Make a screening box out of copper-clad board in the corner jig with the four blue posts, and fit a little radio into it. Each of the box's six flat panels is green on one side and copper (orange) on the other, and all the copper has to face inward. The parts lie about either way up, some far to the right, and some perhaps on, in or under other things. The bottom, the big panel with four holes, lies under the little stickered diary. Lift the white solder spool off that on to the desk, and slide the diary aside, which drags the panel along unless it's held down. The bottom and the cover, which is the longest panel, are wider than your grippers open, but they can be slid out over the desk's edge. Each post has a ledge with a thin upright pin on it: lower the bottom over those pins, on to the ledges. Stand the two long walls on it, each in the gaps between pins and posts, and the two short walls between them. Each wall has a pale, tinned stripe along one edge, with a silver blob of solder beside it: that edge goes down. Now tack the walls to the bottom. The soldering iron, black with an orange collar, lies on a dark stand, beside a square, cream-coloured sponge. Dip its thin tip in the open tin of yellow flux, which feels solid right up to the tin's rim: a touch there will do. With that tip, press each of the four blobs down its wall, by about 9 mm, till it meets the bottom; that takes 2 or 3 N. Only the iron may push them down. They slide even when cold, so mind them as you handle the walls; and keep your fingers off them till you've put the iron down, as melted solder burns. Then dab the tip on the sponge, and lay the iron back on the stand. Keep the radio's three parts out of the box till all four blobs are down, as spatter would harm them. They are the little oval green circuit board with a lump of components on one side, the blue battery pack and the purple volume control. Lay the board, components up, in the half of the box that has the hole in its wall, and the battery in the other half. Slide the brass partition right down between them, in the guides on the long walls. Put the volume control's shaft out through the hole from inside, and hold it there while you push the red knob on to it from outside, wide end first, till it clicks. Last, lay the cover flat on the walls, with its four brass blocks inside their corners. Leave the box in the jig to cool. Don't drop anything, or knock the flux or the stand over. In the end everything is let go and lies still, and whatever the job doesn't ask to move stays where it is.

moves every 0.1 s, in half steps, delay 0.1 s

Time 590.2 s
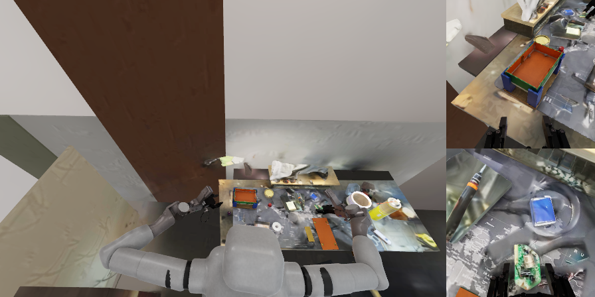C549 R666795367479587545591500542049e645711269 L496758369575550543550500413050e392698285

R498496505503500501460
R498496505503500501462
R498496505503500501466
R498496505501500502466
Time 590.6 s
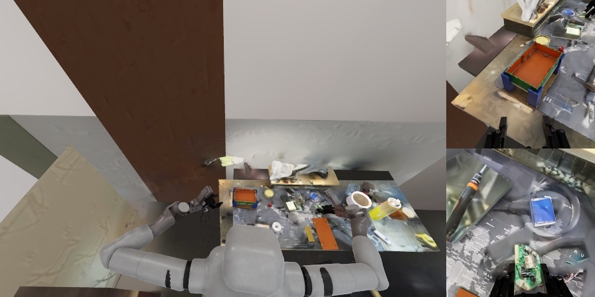C549 R666796367479587545591500542035e645711269 L496758369575550543550500413050e392698285

R498496505501500502466
R498496505
R497496503
R497496503
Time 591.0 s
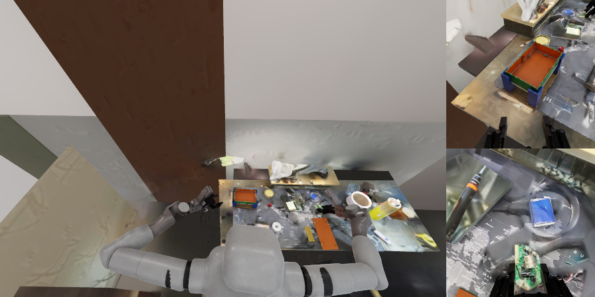C549 R666795367479587545591500542035e645712269 L496758369575550543550500413050e392698285

R497496503
R497496503
R497496503
R497496503
R497496503
R497496503
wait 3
R500482500
R500466500
R491442504500506500490
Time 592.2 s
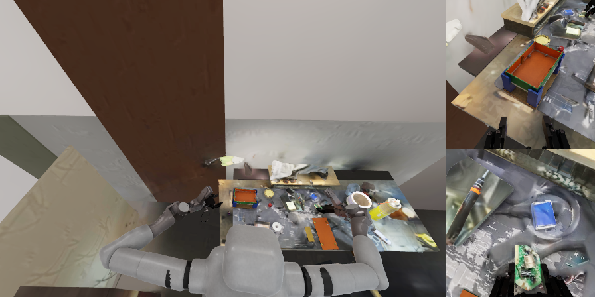C549 R665792368478586546591501542035e646709268 L496758369575550543550500413050e392698285

R475428508501512502490
R441418514502518506490
R417418518503526507490
R387434514500526506490
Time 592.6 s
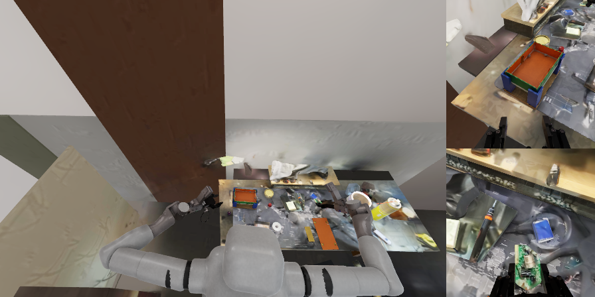C549 R655775372481584552596505527035e649700263 L496758369575550543550500413050e392698285

R375452510500526506490
R362472509500524506490
R362482509500522504490
R351486513502518506490e474638510
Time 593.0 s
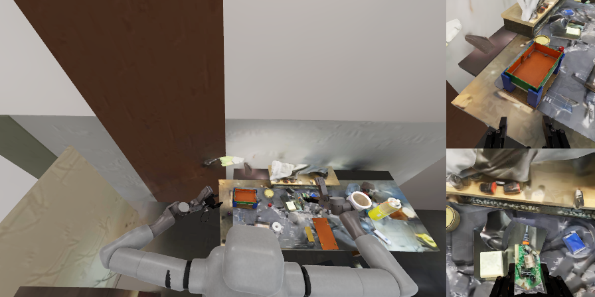C549 R630769374490583554599508506035e648698262 L496758369575550543550500413050e392698285

R347484521505516507490e459660527
R342484523505514513490
R343484522504510509490
R345486522503506507490
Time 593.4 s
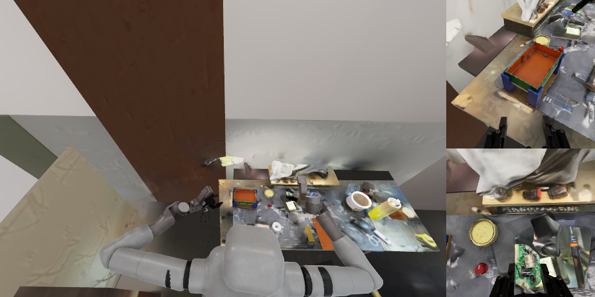C549 R603767377495583556599511493035e640722270 L496758369575550543550500413050e392698285

R343486521501504508490
R349488520500502506490e435546592
R348488518498500505490e434530595
R367492516
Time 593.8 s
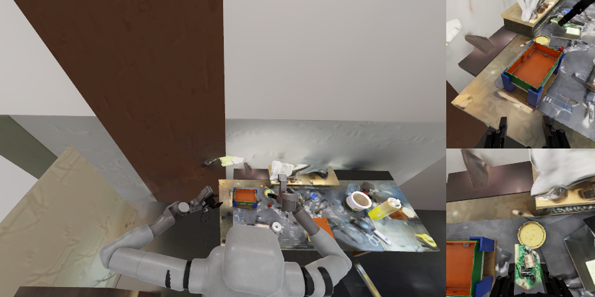C549 R574766380494583555598514490035e628731287 L496758369575550543550500413050e392698285

R375494515496498501490
R404498512e494418601
R423496517500498496490
R436500512
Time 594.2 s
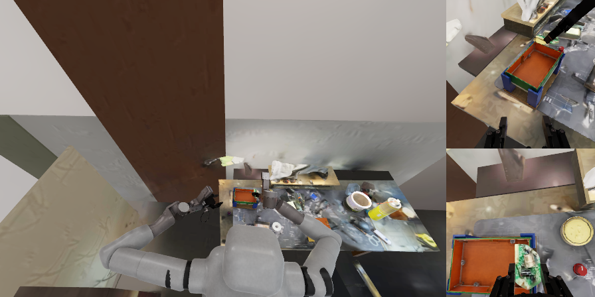C549 R552766382492585553598515490035e623724304 L496758369575550543550500413050e392698285

R447504508497500499490e475462551
R468504506e485464538
R482498509
R493500505
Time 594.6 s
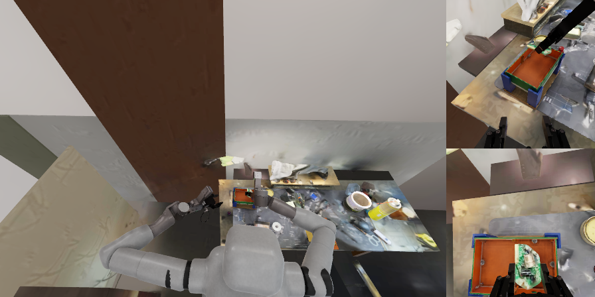C549 R544766383492585552598515490035e619718312 L496758369575550543550500413050e392698285

Re498490507
Re501490504
R503500503
R505502502
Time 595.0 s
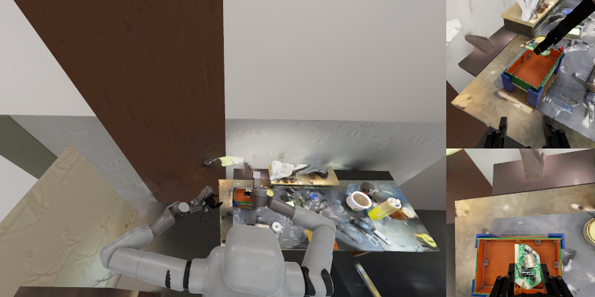C549 R543766383492585552598515491035e618717313 L496758369575550543550500413050e392698285

R504502500
R504502500
R503502501
R503502501
R503502501
R504502500
R504502500
hold
R504514500500500494490
R504528500498500490490
R502540499497500488490
R501546497499500486490e485482521
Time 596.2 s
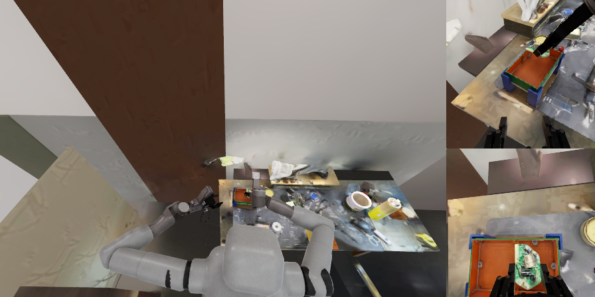C549 R544771384497586551599510490035e617717314 L496758369575550543550500413050e392698285

R500546496499500486490e485476523
R503538501499498486490
R501528502499498492490
R500522500
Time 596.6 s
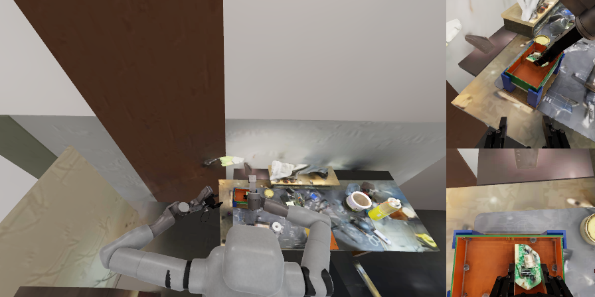C549 R544779383504586550599501490035e614714317 L496758369575550543550500413050e392698285

R500516500e498476511
R500512500e498468516
R504502505
R501504504
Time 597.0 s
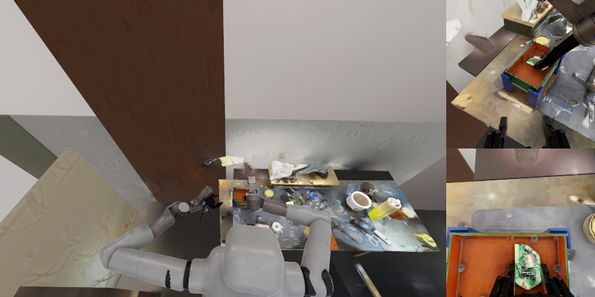C549 R545781383504587550600501491035e614712319 L496758369575550543550500413050e392698285

R498504501
Re497486508
Re497486508
hold
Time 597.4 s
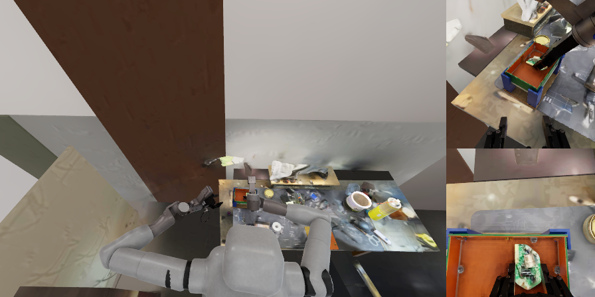C549 R544781383504586550600501490035e614710319 L496758369575550543550500413050e392698285

hold
hold
R500502500500500500514
R500502500500500500506
hold
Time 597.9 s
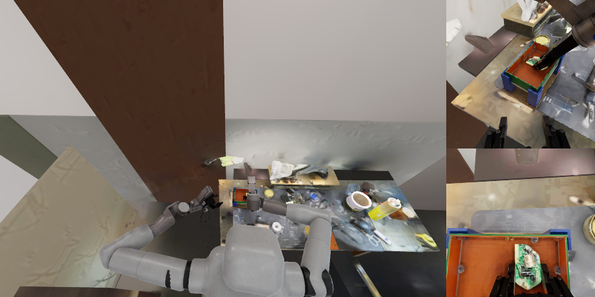C549 R544781383504586550600501491042e614710320 L496758369575550543550500413050e392698285

hold
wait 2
R502488499
R502476499
R498454501502500506500
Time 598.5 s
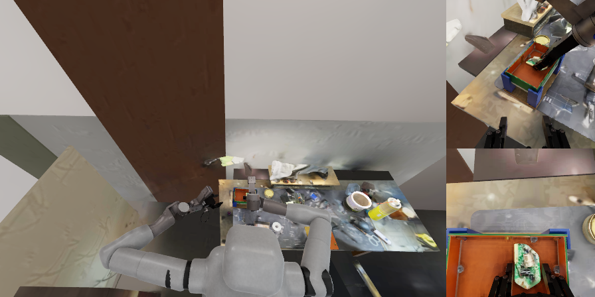C549 R545780382504587550600500490041e615708320 L496758369575550543550500413050e392698285

R497438503503500514500e526460496
R513438506504502516500e540456487
R530442510505504513500
R561466508503508512500
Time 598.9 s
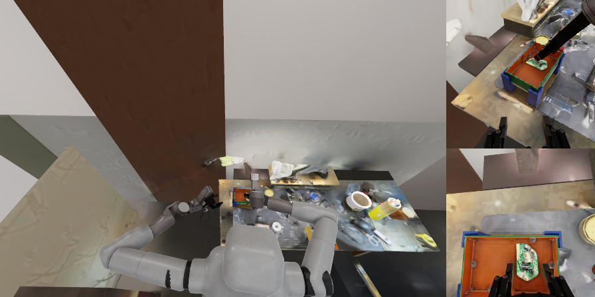C549 R546770383497586551599510489041e621703316 L496758369575550543550500413050e392698285

R583482510504510509500
R618496510501518504500
R632498509501524502500
R645498508498528501504
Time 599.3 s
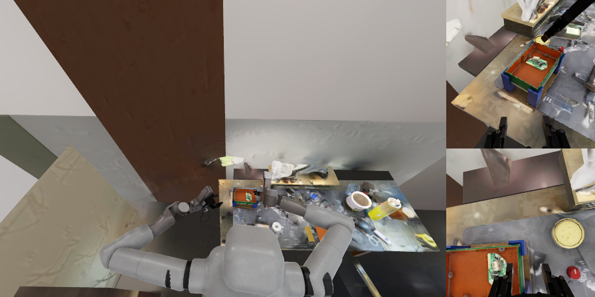C549 R567768385499585552596514478041e632701306 L496758369575550543550500413050e392698285

R644500506498528501500e547504432
R647500509497528499506e539508435
R646504505497530497500
R646504505497532497506
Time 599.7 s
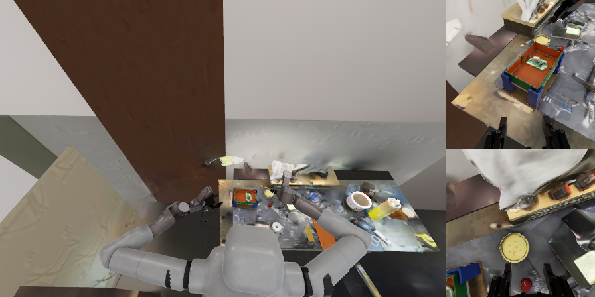C549 R596769386510587549590513459047e641700294 L496758369575550543550500413050e392698285

R646502505497530497500
R648504505499530496506
R646504505499532496500e510508470
R643510504496532495506e505516481
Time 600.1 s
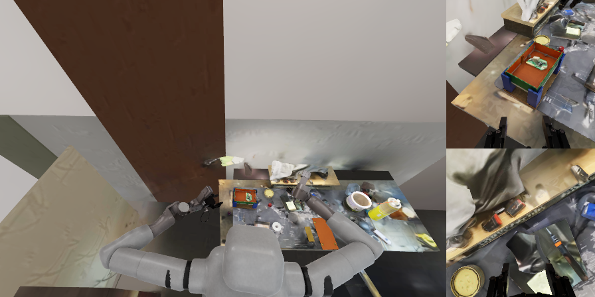C549 R624770387522587544580510441053e644699288 L496758369575550543550500413050e392698285

R643520502496530495500
R627532502496526495500
R615536504497526493500
R588542506495520493500
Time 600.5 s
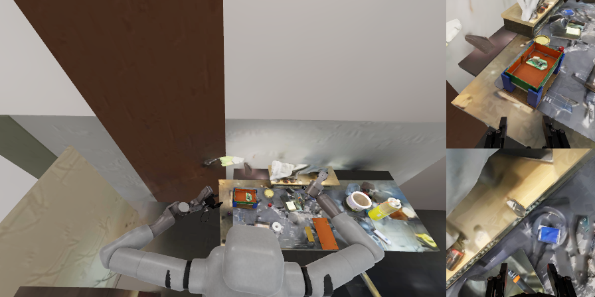C549 R651776388533587536567505426057e643702287 L496758369575550543550500413050e392698285

R570546509496516495500e482532524
R550540508496512495500e481532522
R536538505497512497500
R522524506499506498500
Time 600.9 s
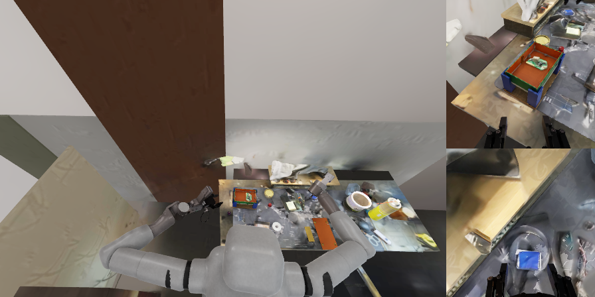C549 R662785389540587530560500420057e641706291 L496758369575550543550500413050e392698285

R516512507499504498500
R508504503
hold
hold
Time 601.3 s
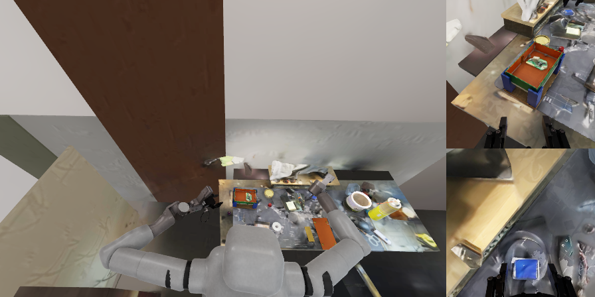C549 R664787389541587529558500419057e639708294 L496758369575550543550500413050e392698285

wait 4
R498512501
R498524501501502502500
R499534498501504502500
R500536496
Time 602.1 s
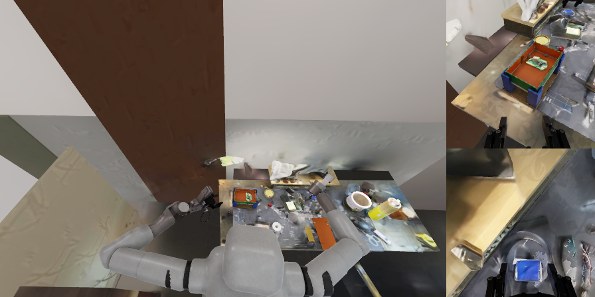C549 R664789390541587529557501418057e638709294 L496758369575550543550500413050e392698285

R499530496500502500500
R499524498
R499516498
R501514497
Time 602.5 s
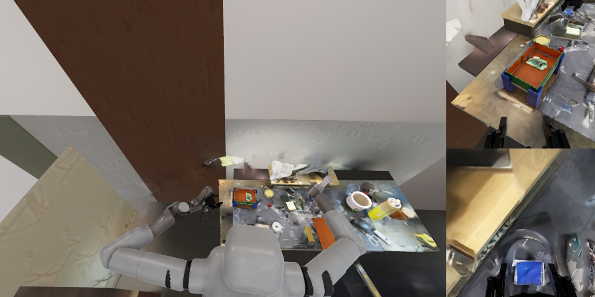C549 R664794390541587529557501418057e637710295 L496758369575550543550500413050e392698285

R501508497500502500460
R501504497499502498460
R500502500500500500460
R500504500500500500462
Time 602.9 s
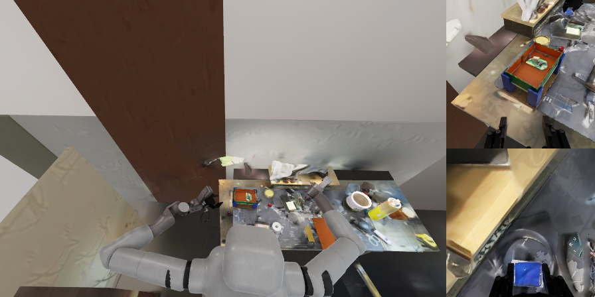C549 R664794390541586529556500417038e637711296 L496758369575550543550500413050e392698285

R499504498500500500463
R499502498498500501462
hold
hold
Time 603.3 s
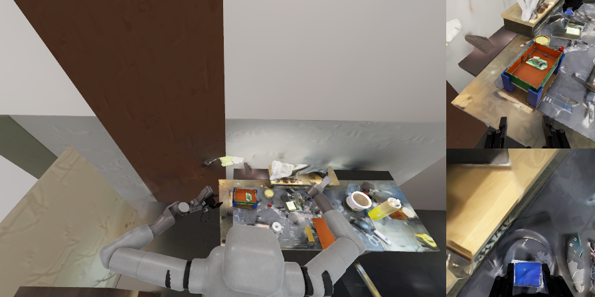C549 R664794390541587528556500417038e637711296 L496758369575550543550500413050e392698285

hold
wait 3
R499484498
R499468498
R480436504503488501490
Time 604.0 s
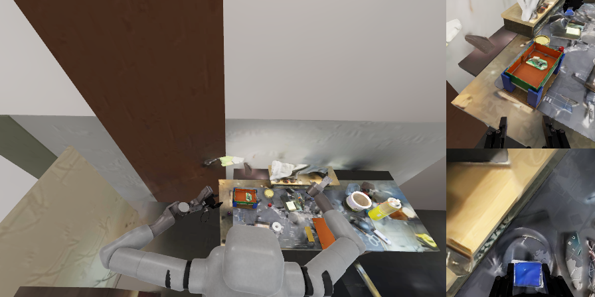C549 R664793389541587527556499417038e638709294 L496758369575550543550500413050e392698285

R462416506501476502490
R426404509501460504490
R399402510501450504490
R376420506500444504490e515488473
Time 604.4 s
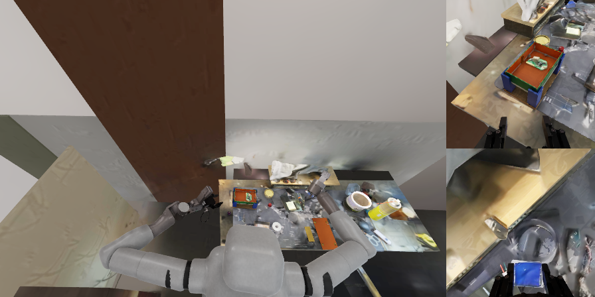C549 R649776390531588535576500435038e642704290 L496758369575550543550500413050e392698285

R365438506500442504490e507500484
R357462502499442503490
R354474501501444502490
R350480501501442502490
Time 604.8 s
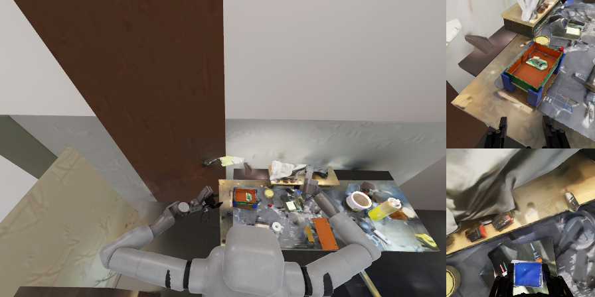C549 R622768390512589543595501470038e643704288 L496758369575550543550500413050e392698285

R347486498501442502490
R348488497501442502490e479528530
R348490495503442501490e473532536
R343494495503444503490
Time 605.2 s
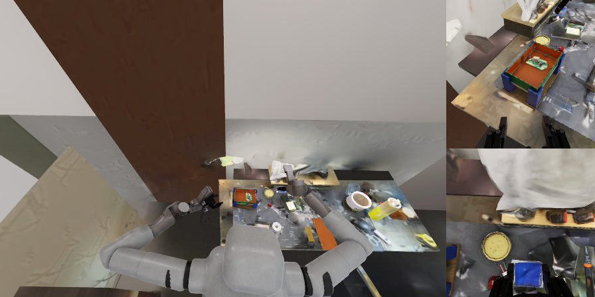C549 R591766389494589544599502511038e639707294 L496758369575550543550500413050e392698285

R344496492503444503490
R347496493503444503490
R349496492504444500490
R358498493504448500490
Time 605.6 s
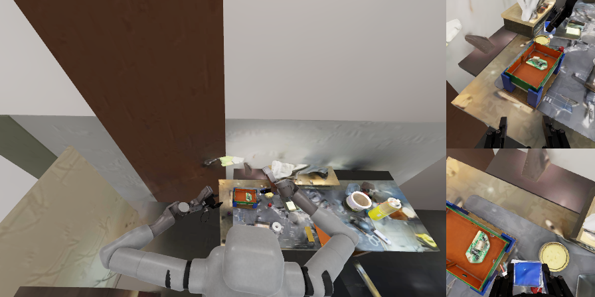C549 R561766387475588540587502549038e632710303 L496758369575550543550500413050e392698285

R368498491505452502490e458482557
R390500494504458500490e464470551
R407500498506464500490
R427500501504472500490
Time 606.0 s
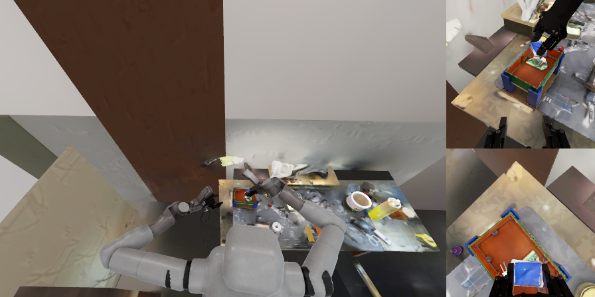C549 R537766385463587532568501574038e624708313 L496758369575550543550500413050e392698285

R442502499503478501490
R462500502504486500490
R475498501503492501490e489472517
R488498503e495474510
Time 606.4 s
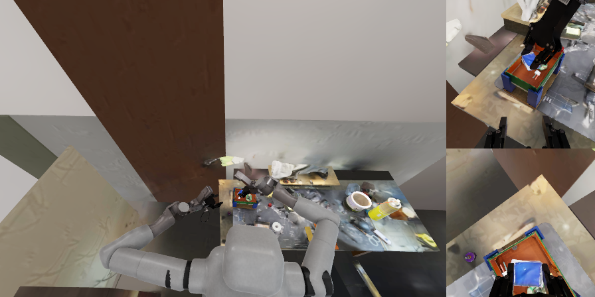C549 R528767384459587528559501581038e620705317 L496758369575550543550500413050e392698285

R500496506
R500496504
R499496503
R499496503
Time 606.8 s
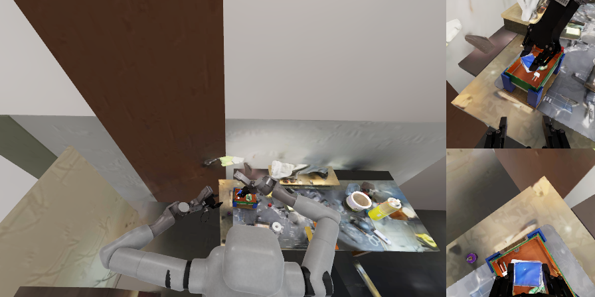C549 R528767385459587529558501581038e619703318 L496758369575550543550500413050e392698285

R499496503
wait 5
R500516500
R500532500
R501550497
R500556496
R500550496
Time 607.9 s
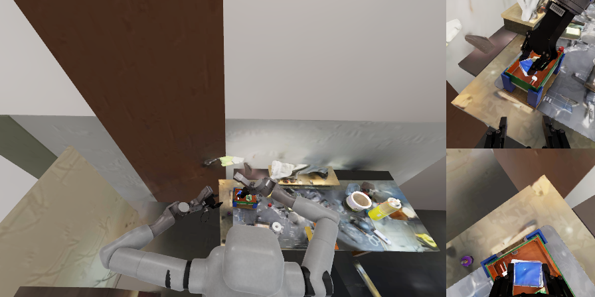C549 R528774386459586530558500581038e619705318 L496758369575550543550500413050e392698285

R500540496
R501526497e495498504
R501520497e497494503
R502514499
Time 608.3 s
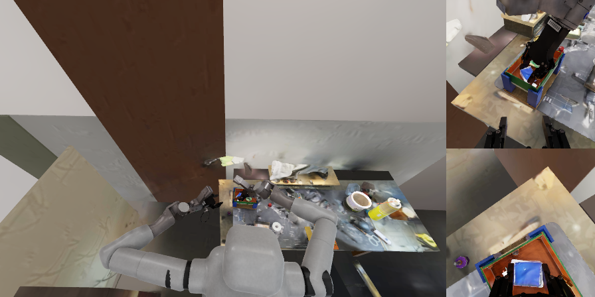C549 R528780385459586529558501581038e618706318 L496758369575550543550500413050e392698285

R500510500
R500506500
R501506497
R499504498
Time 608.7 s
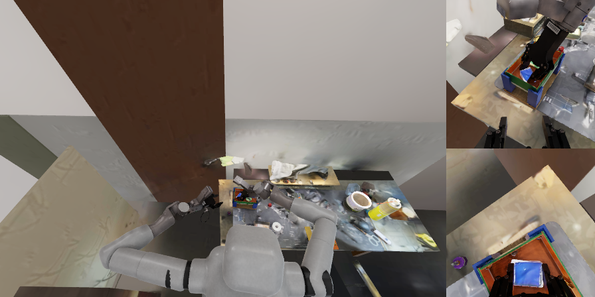C549 R528780385459586529558501581038e618706319 L496758369575550543550500413050e392698285

R499504498
hold
R502504499
R502504499
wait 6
R501502497501500497514
R501502497501500497507
R501502497500500500505
R497498497
R497496497
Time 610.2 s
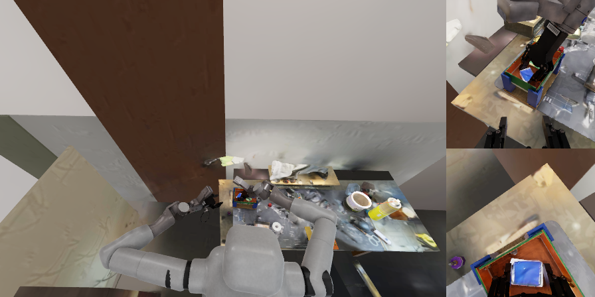C549 R528781386460586530559499581045e618706319 L496758369575550543550500413050e392698285

R497496499
R497484499
R497472497
R497450499
R498436501
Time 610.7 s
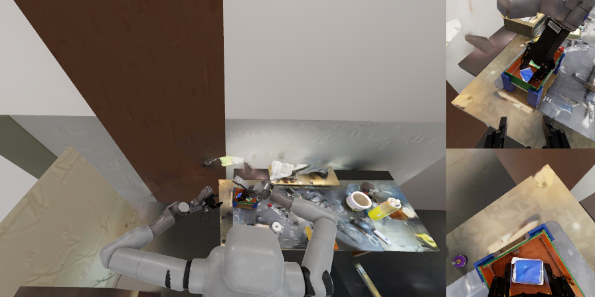C549 R528778385460587529558500581045e619705318 L496758369575550543550500413050e392698285

R510434498500502500500
R520438490
R551460476498510501500
R573478463496516501500
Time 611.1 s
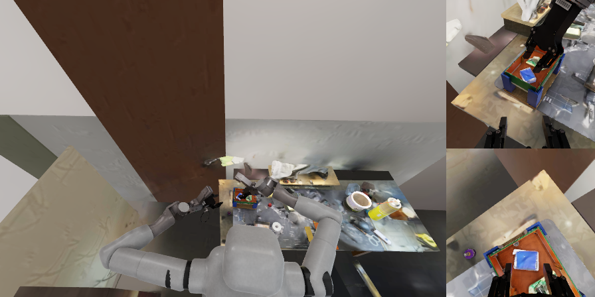C549 R533767382461587530561501579044e624701314 L496758369575550543550500413050e392698285

R601498445494520500500e575488428
R615504436491524499500e578484414
R625512434490526497500
R624516432490526497500
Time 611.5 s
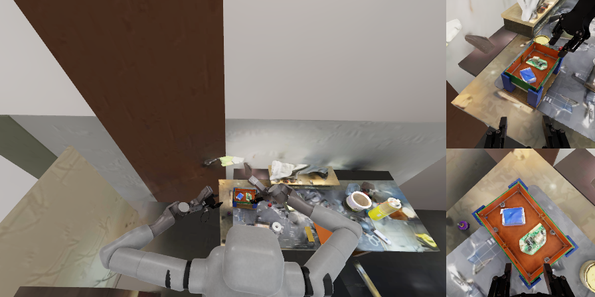C549 R555769371467589530573504568044e637699299 L496758369575550543550500413050e392698285

R623522430490528497500
R621522431492530497500
R621526429492530497500
R621526429490530497500
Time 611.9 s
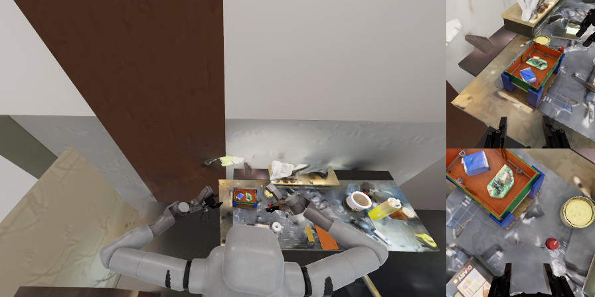C549 R580774358475592531585506552044e647695279 L496758369575550543550500413050e392698285

R622526429490530495500
R622526429492532495500
R620526427493532494505
R620526427491532493505
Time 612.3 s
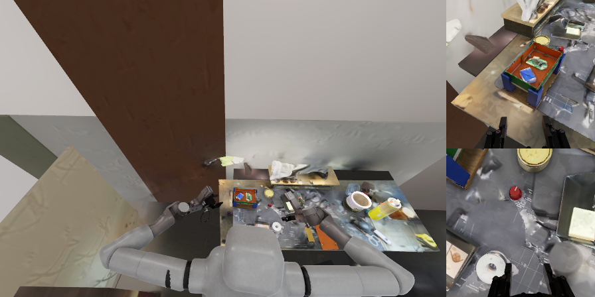C549 R604780344485594529595505531045e649689260 L496758369575550543550500413050e392698285

R609524432491530493500
R599522440493528494500e491452450
R585518449496522495500e491452465
R577518449493518494500
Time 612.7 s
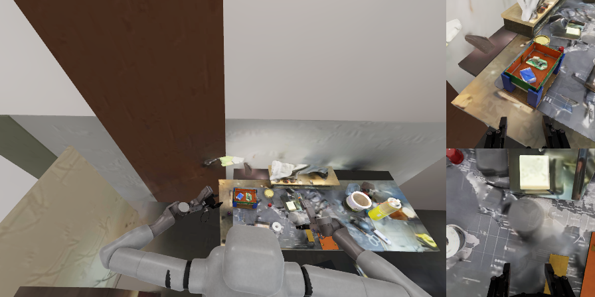C549 R624785332494596527599502513048e648682248 L496758369575550543550500413050e392698285

R560512462494516496500
R547508473497514497500
R530504484499508498500
R517502489500506500500
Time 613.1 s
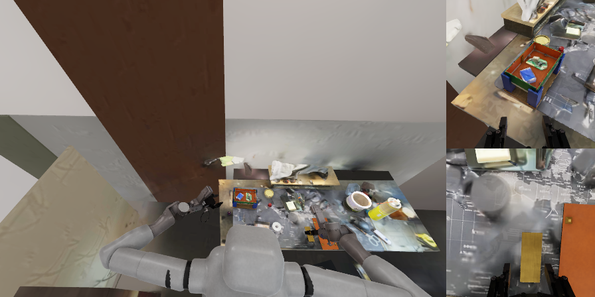C549 R634787325499597524600500504048e647678245 L496758369575550543550500413050e392698285

R507498497
hold
hold
hold
